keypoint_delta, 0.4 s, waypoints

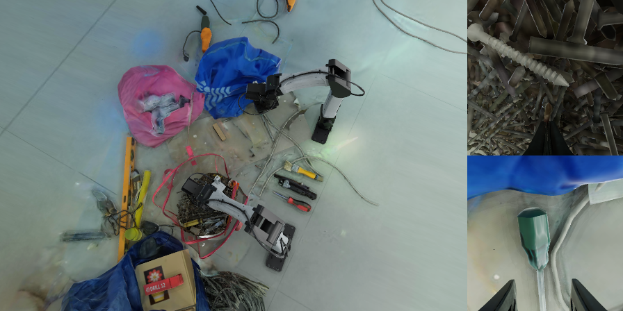R 140 1212 606, -6 99 13, 94 1 34, 40. L -124 1235 172, -13 99 6, 77 14 -62, 3. Camera 1281, 0 96 29, 100 0 0

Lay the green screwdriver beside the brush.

R499512497505500498495500500 L500505493497500499503501493
